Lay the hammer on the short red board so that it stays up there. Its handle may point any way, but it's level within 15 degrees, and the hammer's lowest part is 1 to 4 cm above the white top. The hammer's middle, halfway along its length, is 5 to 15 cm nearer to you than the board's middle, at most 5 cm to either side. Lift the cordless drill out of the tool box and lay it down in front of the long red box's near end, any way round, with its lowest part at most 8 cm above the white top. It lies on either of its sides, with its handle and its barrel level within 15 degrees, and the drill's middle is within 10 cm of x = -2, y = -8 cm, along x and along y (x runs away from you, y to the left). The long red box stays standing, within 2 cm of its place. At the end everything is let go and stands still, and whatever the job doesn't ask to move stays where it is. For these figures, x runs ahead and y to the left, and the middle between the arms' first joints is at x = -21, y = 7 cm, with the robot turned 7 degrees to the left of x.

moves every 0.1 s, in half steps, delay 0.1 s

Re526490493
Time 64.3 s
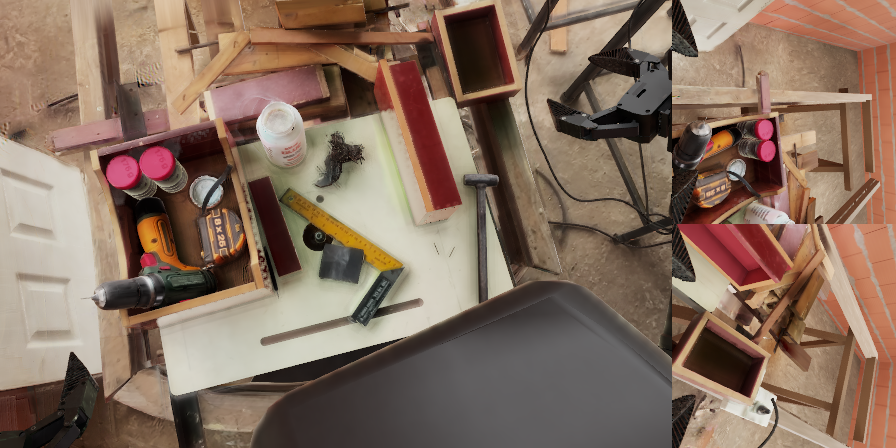C578 R582693346442556559572501570095e595652226 L413663249488559580599502513095e473624132

Re554478486
R504504495e569470485
R503506492e571466488
R502506494e569462491
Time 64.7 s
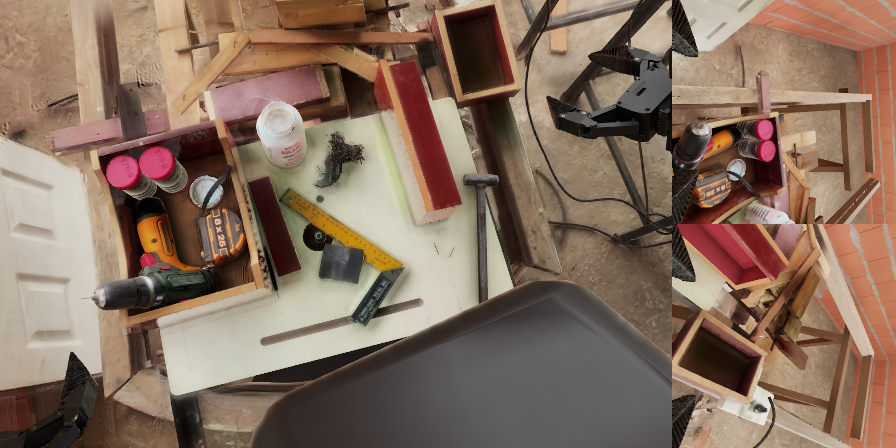C578 R582693346442555560572501569095e603648224 L413663249488559580599502513095e473624132

R502504494e568460495
R504506495e573452499
R502508494e576446502
R502508494e578440507
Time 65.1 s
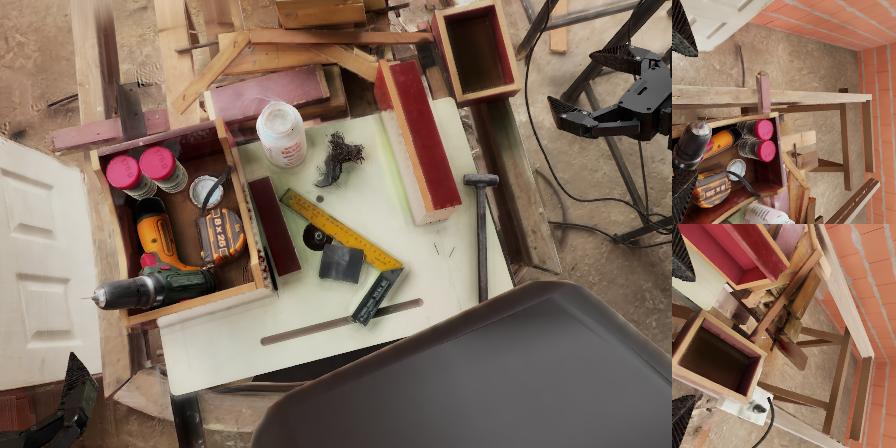C578 R582692346442555559571500570095e614642223 L413663249488559580599502513095e473624132

R499506496e577436511
R501506496e575432517
R501506496e571428522
R501506496
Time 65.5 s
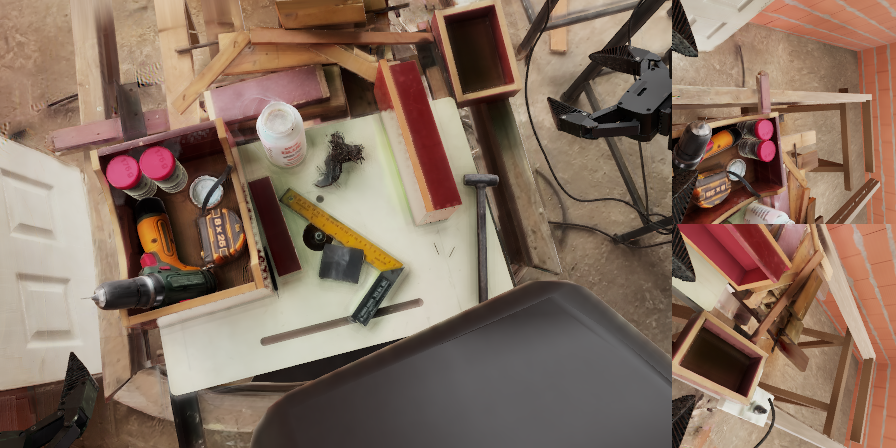C578 R582693346442556559571500570095e624634225 L413663249488559580599502513095e473624132

R501504498
hold
R499498504
hold
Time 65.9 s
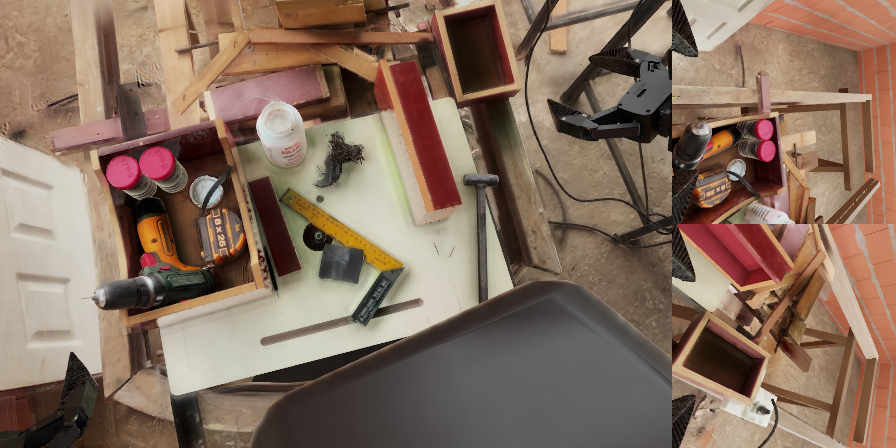C578 R582693346442556559571500570095e629629226 L413663249488559580599502513095e473624132

R497506490494506500495
R494510483488510498495
R484514469481514495484
R480518461474518495486
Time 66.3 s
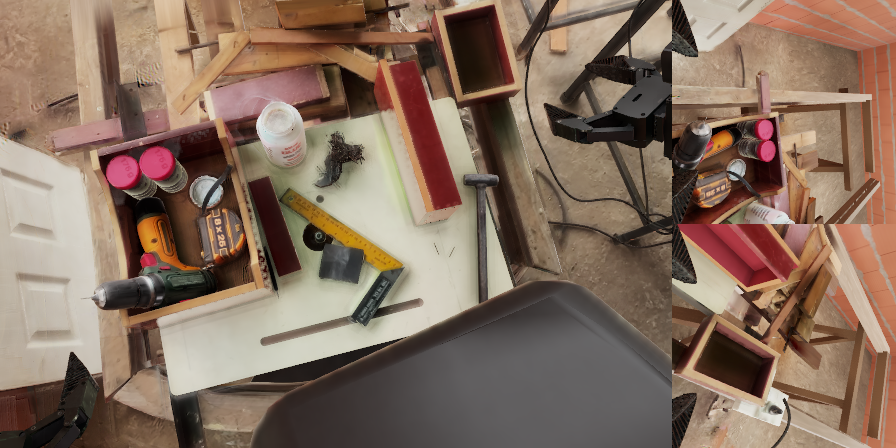C578 R582696343446562558575504566091e630628226 L413663249488559580599502513095e473624132

R474518454472518494478
R475518459472518494483
R471516462474520495478
R473516464474520495484
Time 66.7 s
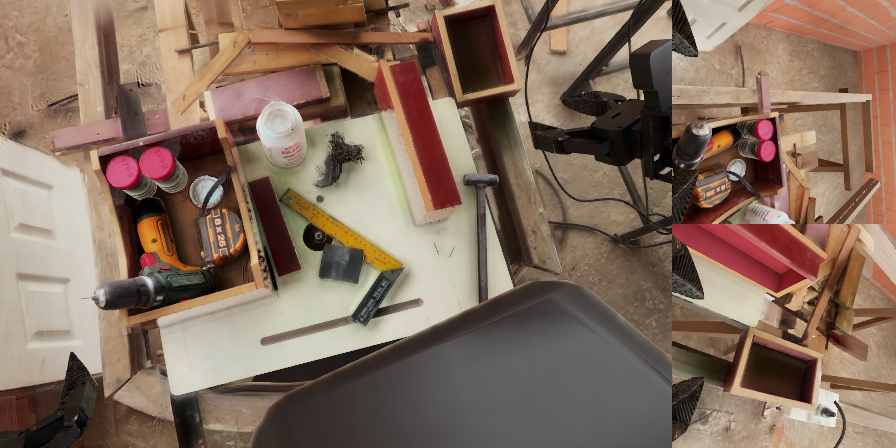C578 R579702333458576549584512552068e628630226 L413663249488559580599502513095e473624132

R469516463474520497478
R468516465474520497485
R465520462474520497485
R464520464476520496491
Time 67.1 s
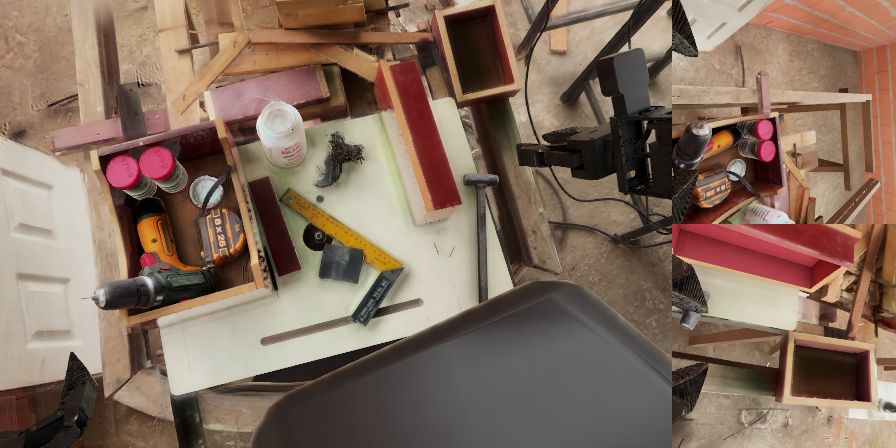C578 R576708322470588537592517536046e619639229 L413663249488559580599502513095e473624132

R461524460475520497494e447538523
R461530456475520499500e474516518
R485526467482514498500
R484530462481514495500
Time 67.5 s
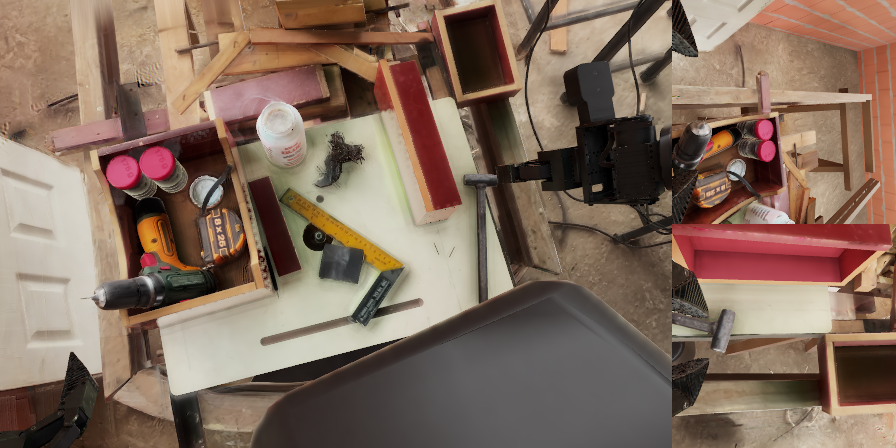C578 R570714313477594525596518521039e608647232 L413663249488559580599502513095e473624132

R476532455478516496500e478512501
R474528461481512499500e502500501
R483524464484510496500
R492524463485510494500
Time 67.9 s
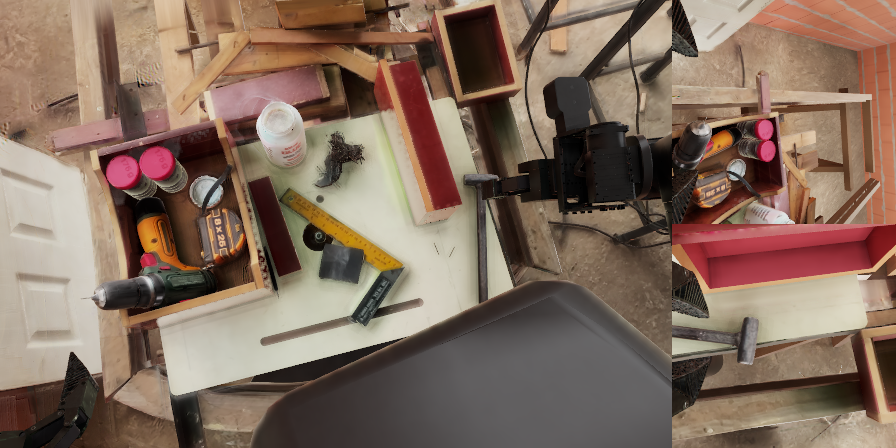C578 R566719306481597515598518509039e606648233 L413663249488559580599502513095e473624132

R488524464484508496500e523488500
R488518470488508498500e534482506
R501516475489504496500
R499512478491502497500
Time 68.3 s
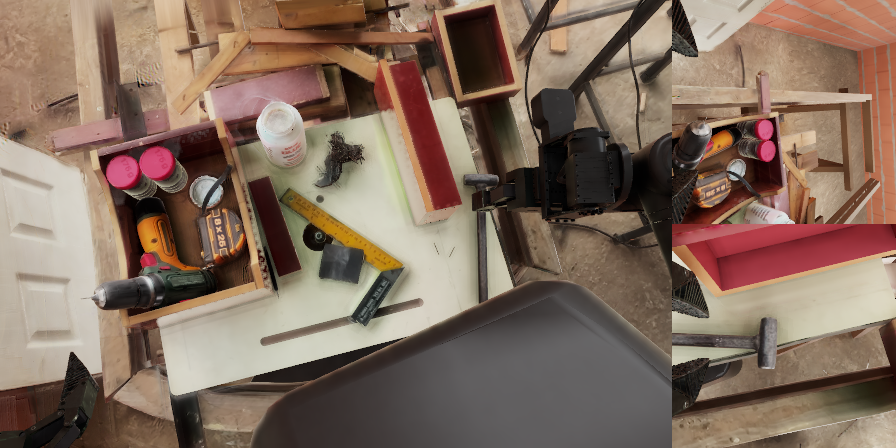C578 R564723300484598507599516501039e609647233 L413663249488559580599502513095e473624132

R498510487492504497500e523488508
R495506490496504499500e524484509
R501508485495502496500
R498508482494502498500
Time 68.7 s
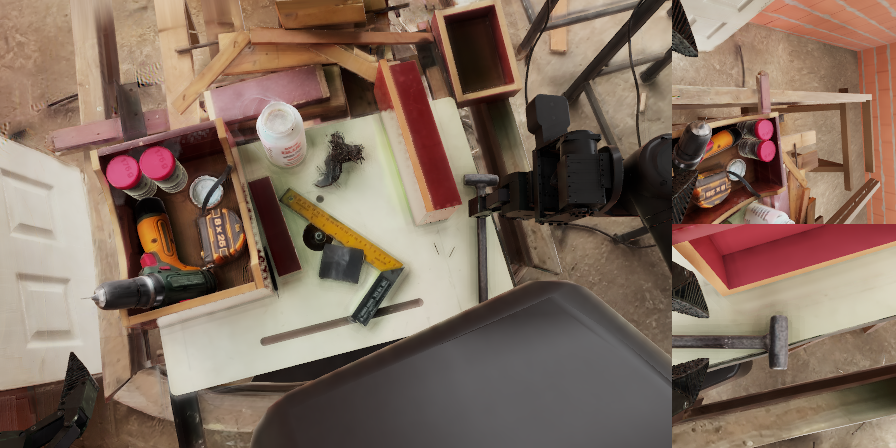C578 R563725298485599503599515497039e611645234 L413663249488559580599502513095e473624132

R497506486494502500500
R498502493e511494506
Re511494506
hold
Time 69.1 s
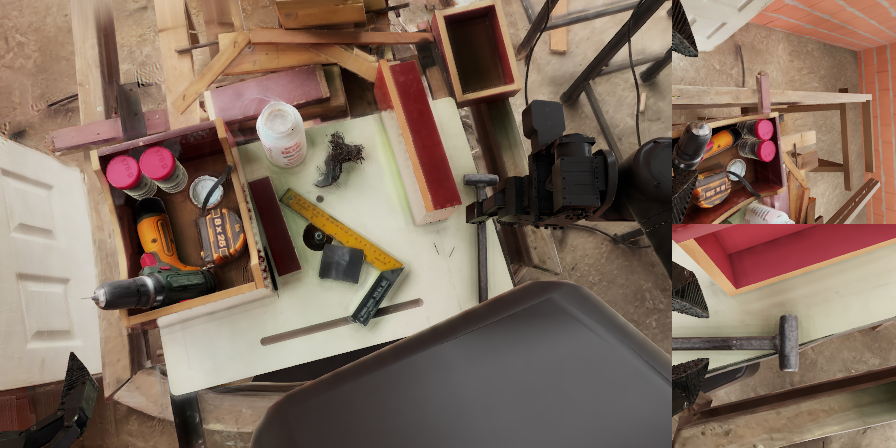C578 R562726296486599501599514496039e612645234 L413663249488559580599502513095e473624132

hold
hold
hold
hold
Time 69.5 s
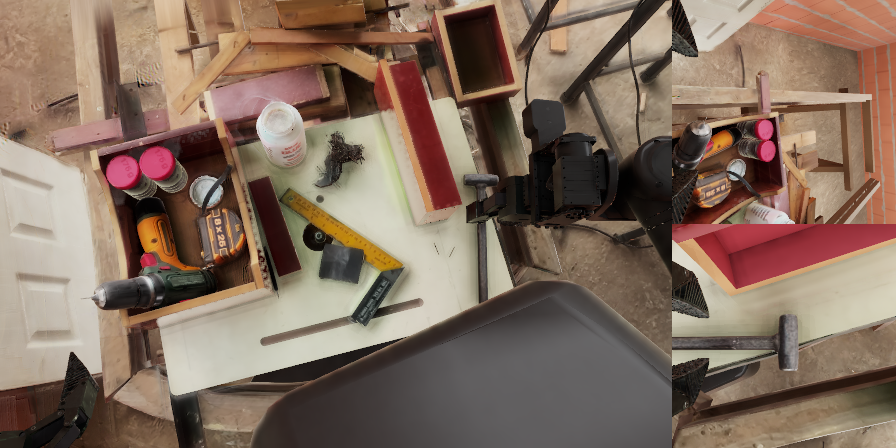C578 R562726296486599500599514496039e612645235 L413663249488559580599502513095e473624132

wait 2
R501514498
R501524498
R499526496
R495520496
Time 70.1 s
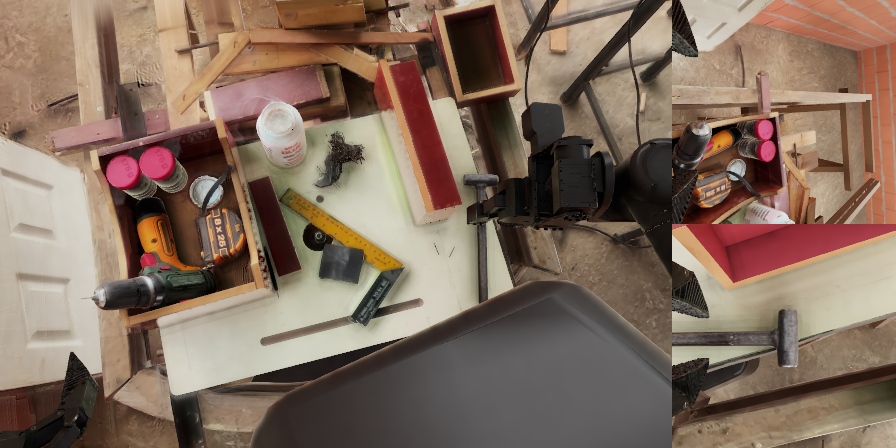C578 R563729296486599501599514496039e612645235 L413663249488559580599502513095e473624132

R496514499
R496512499
R498514499
R496516499
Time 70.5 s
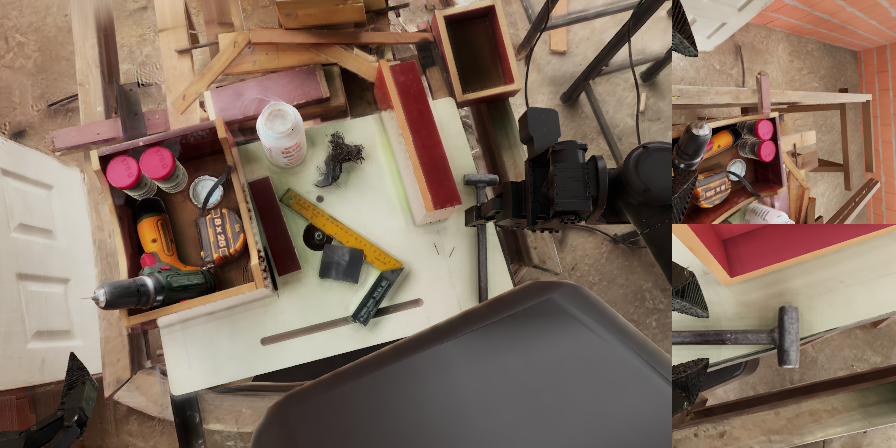C578 R563731295486599501599514496039e611645235 L413663249488559580599502513095e473624132

R496516499
R496510501
R497504501500500500462
R497502501500500500462
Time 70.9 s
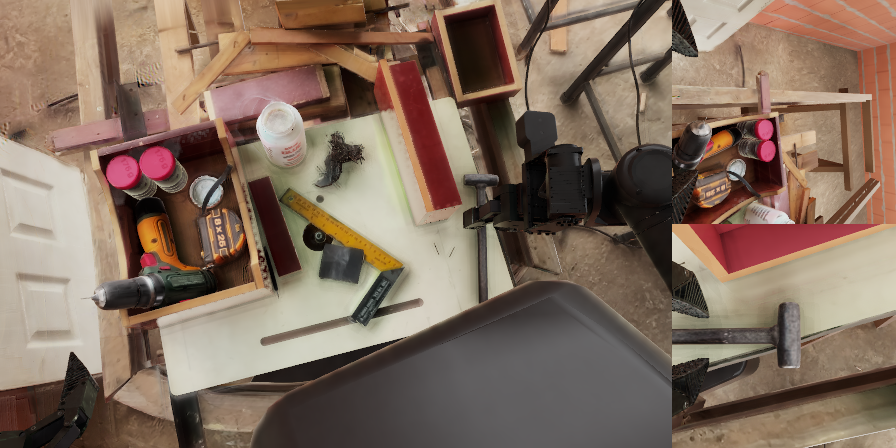C578 R563734295486599500599514496035e611645235 L413663249488559580599502513095e473624132

R498502499500500500471
R498500499500500500482
R498500499500500500482
R498500499500500500482
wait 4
R499478502
R499456502500498500490
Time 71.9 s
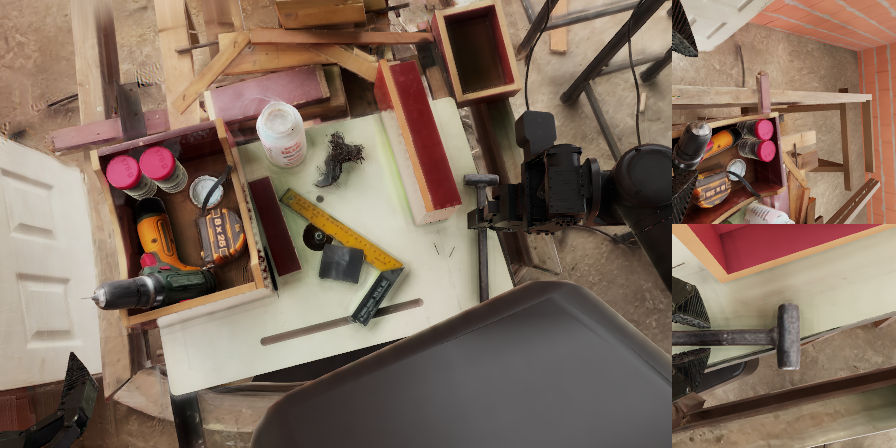C578 R563733295487599500599513496020e611645235 L413663249488559580599502513095e473624132

R499420504501494503490
R504398506501492503490
R502388507503492503490e571446528
R498390506504492501490e580434538
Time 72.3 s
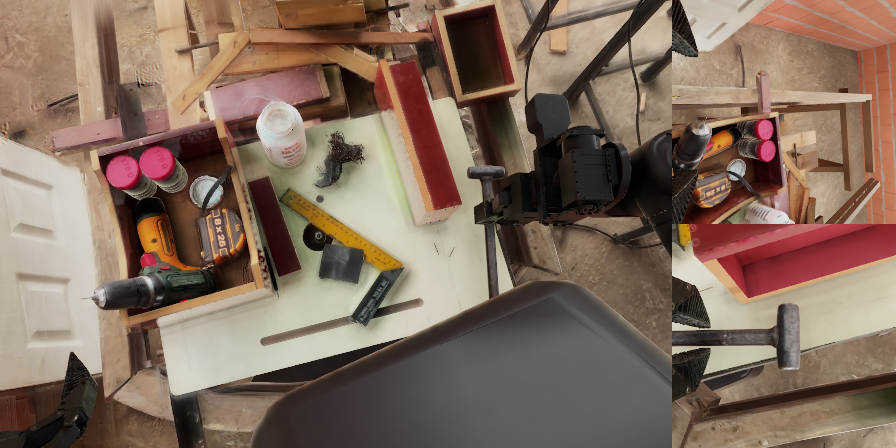C578 R561717295484599499599516499020e615642236 L413663249488559580599502513095e473624132

R470412493503486499490
R435432487499484502490
R415460488500486506490e505486557
R420480496502490505490e502486558
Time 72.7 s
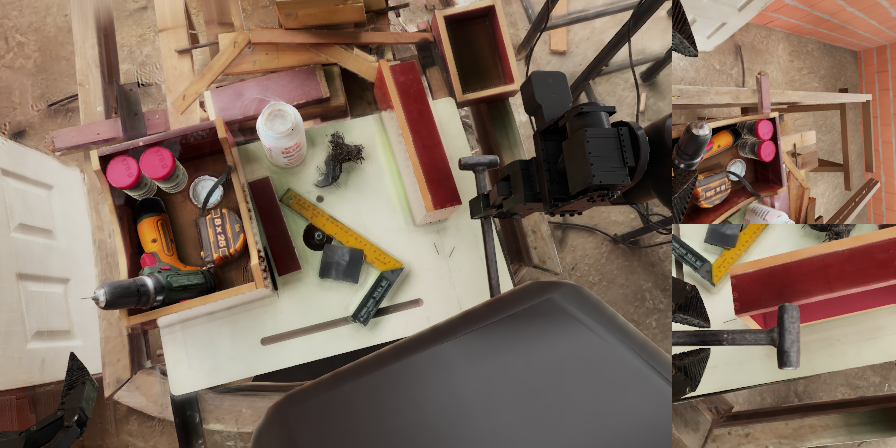C578 R553702293482598497598518505020e622636243 L413663249488559580599502513095e473624132

R430492494502490501490
R424494491501490503490
R419494494502490505490e474508548
R420494492502490505490e476502553
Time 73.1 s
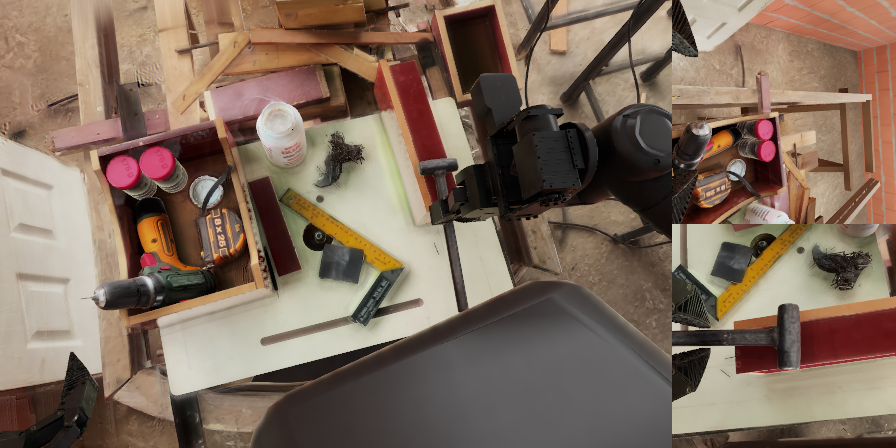C578 R538701291481598496597519511020e619637252 L413663249488559580599502513095e473624132

R458494499504492501490
R453492500501494503490
R437496496501494504490e470506540
R419494489500492506490e461506549
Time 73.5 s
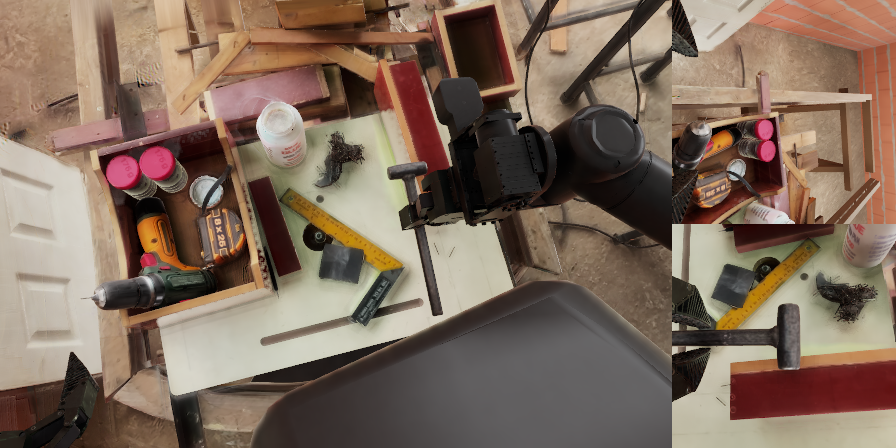C578 R527700289480598495597521516020e614639259 L413663249488559580599502513095e473624132

R426494494501490503490
R423496495501490503490
R417496493501492504490e447510540
R419500489500490506490e451500546
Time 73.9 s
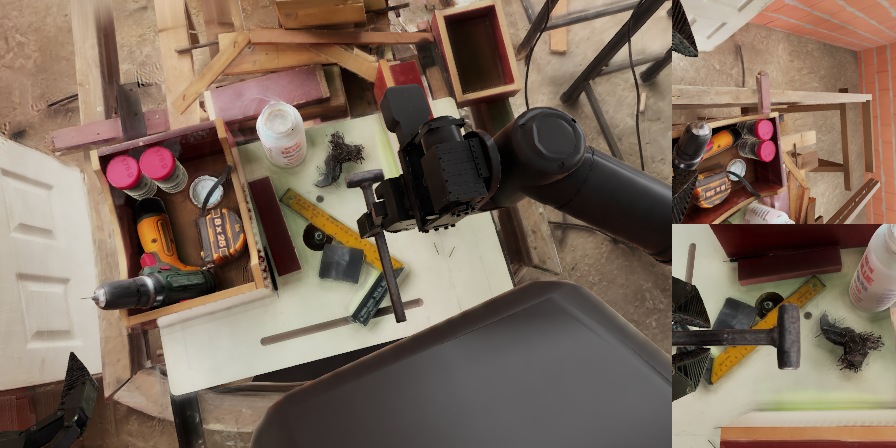C578 R513701286478597493595522521020e605642266 L413663249488559580599502513095e473624132

R424502493502488505490
R424506493502490505490
R423514489501494504490e446502531
R426522486e448498532
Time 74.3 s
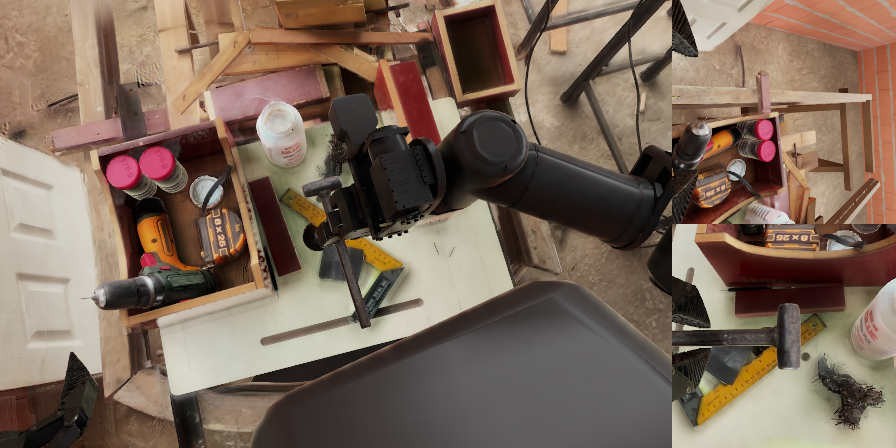C578 R498703284476597492593525527020e594643271 L413663249488559580599502513095e473624132

R446520495
R455524494
R462528493
R469528491e478496513
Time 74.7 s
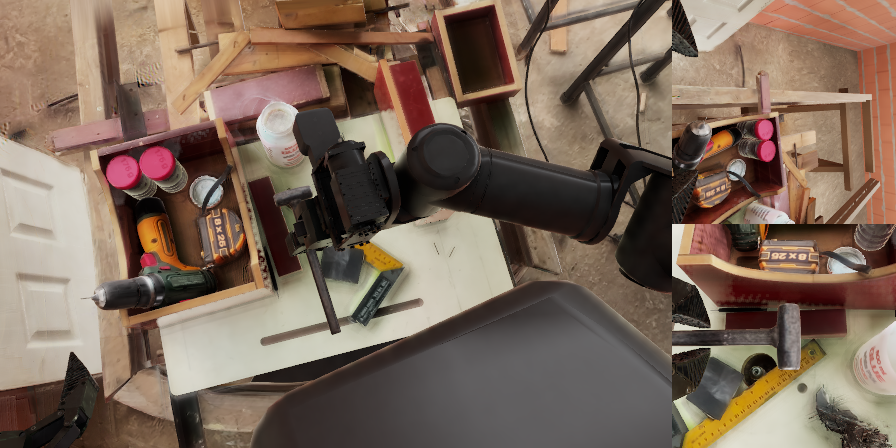C578 R488709282476597492593525528020e586644275 L413663249488559580599502513095e473624132

R475522493e484492520
R483516500
R487514502
R485510499
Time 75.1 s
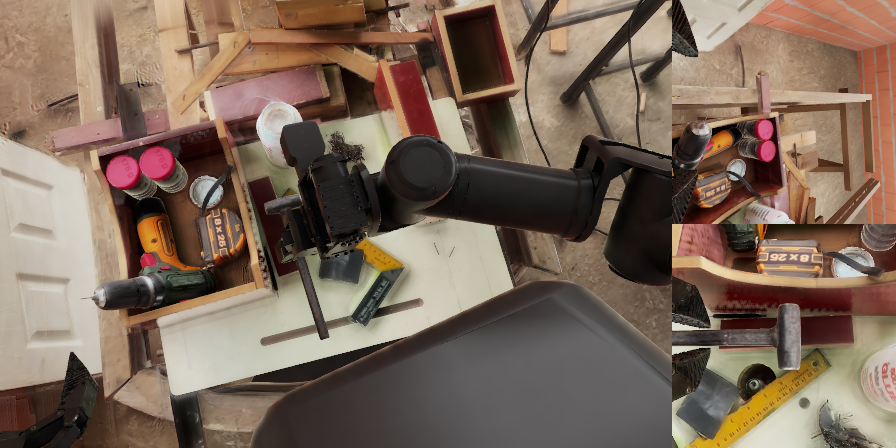C578 R484714280476597492593525528020e583643277 L413663249488559580599502513095e473624132

R486508497
R487508500e493492514
R487508500e492490516
R490508503
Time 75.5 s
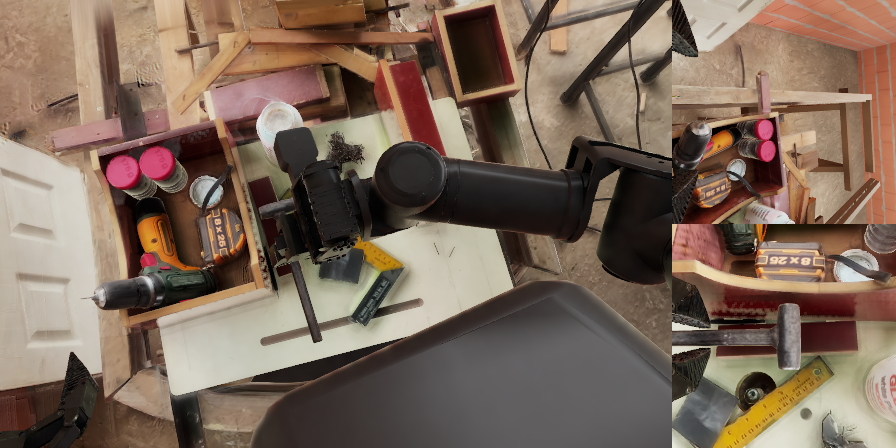C578 R482716279476597492592526528020e581643277 L413663249488559580599502513095e473624132

R494504504
R494500500
R495496502
R497496503
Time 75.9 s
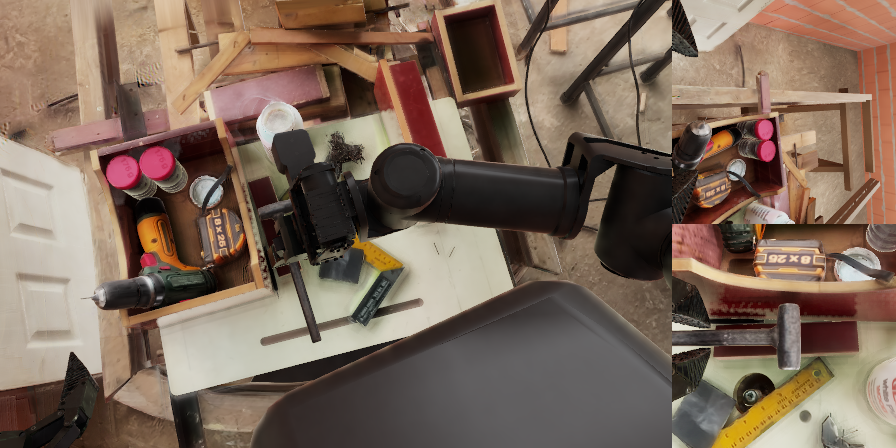C578 R481717279476597492592525528020e580643278 L413663249488559580599502513095e473624132

R497496503
R497496503
R497498503
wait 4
R498518499
R494532500500498500490
R497536497
R497530497
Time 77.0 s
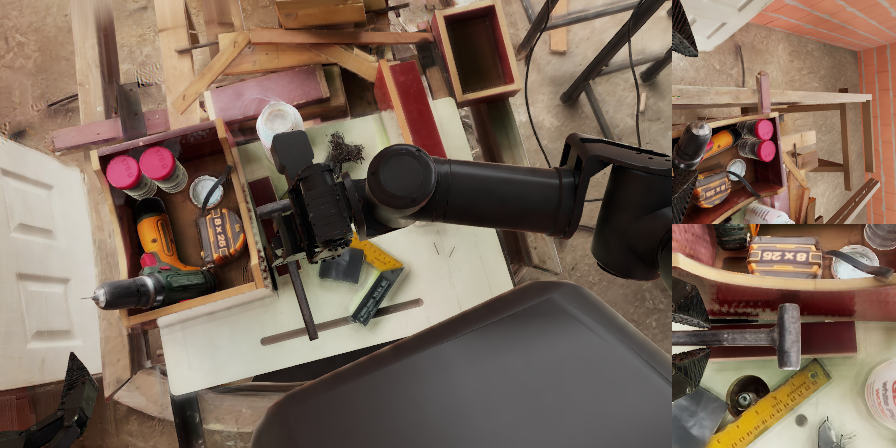C578 R480721280475597492592526528020e579643278 L413663249488559580599502513095e473624132

R499524497
R499520497
R499516497500498500490
R499510496
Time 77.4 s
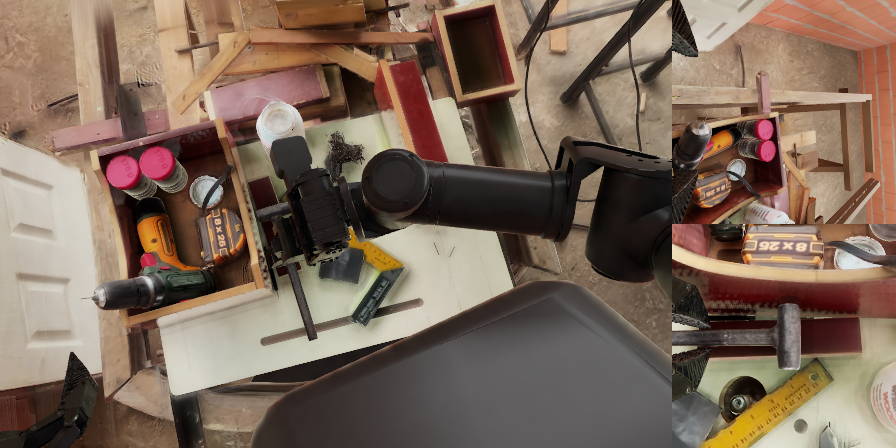C578 R480725280475597492592526529020e577644277 L413663249488559580599502513095e473624132

R501510498
R499514497
R499516497
R499512496
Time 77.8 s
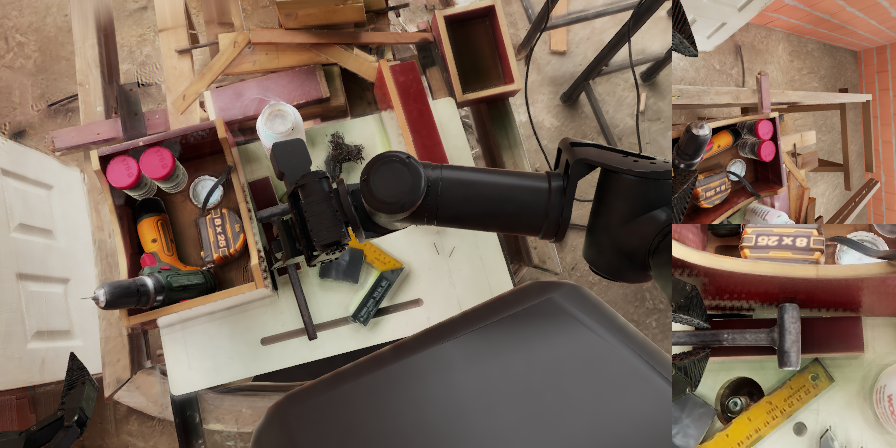C578 R479727280475597492592526529020e577644277 L413663249488559580599502513095e473624132

R501506496
hold
hold
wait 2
R501500498500498500514
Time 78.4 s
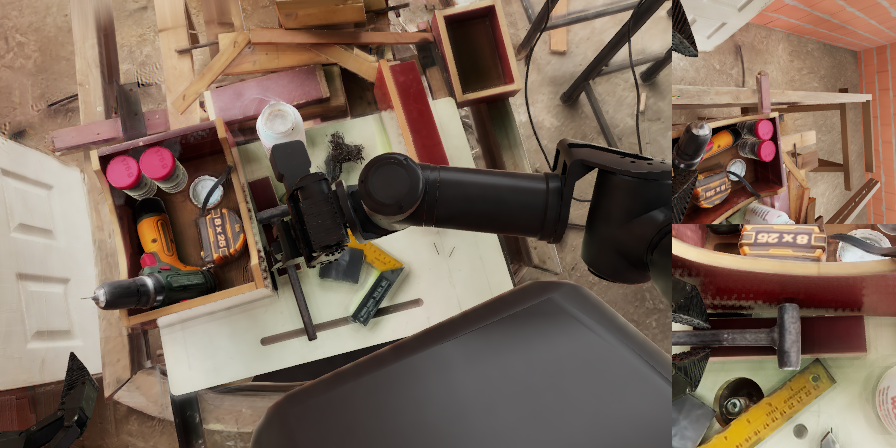C578 R479728280475597492592526529020e576644277 L413663249488559580599502513095e473624132

R501500498500498500512
R500500500500500500510
hold
hold
